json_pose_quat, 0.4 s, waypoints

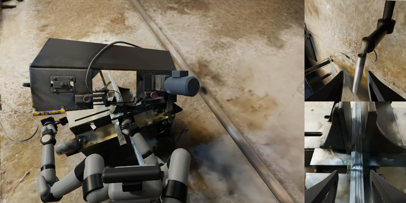R 495 107 628, 77 27 -58, 34 -94 0, 43. L 456 596 639, 64 35 -68, -65 -23 -73, 34. Camera -110 -49 1725, 54 -3 -84, -4 -100 1
{"right": {"position": [0.495, 0.107, 0.628], "rotation": [0.079, -0.876, -0.151, -0.451], "gripper": 0.043}, "left": {"position": [0.456, 0.596, 0.639], "rotation": [0.351, -0.763, 0.510, -0.186], "gripper": 0.034}}

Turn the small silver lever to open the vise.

{"right": {"position": [0.495, 0.108, 0.628], "rotation": [0.081, -0.876, -0.153, -0.450], "gripper": 0.044}, "left": {"position": [0.447, 0.571, 0.608], "rotation": [0.350, -0.763, 0.511, -0.187], "gripper": 0.000}}
